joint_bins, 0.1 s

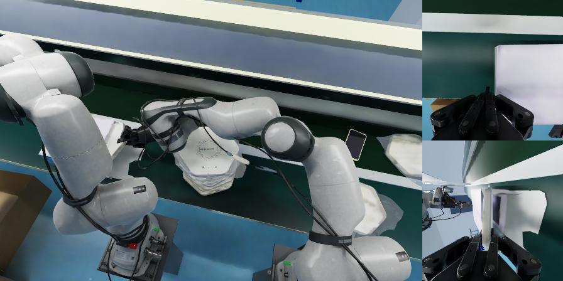R joints 23 66 57 -89 52 173 -22, 298 477 128, -23 86 -45, 2 -46 -89, 21. L joints 30 29 29 -112 -5 130 58, 282 816 103, -21 -1 -98, 3 -100 1, 0. Camera -116 1 1003, 50 12 -86, 23 -97 0

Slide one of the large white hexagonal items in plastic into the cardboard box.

139 128 117 136 125 126 137 132 128 128 128 129 128 128 128 0
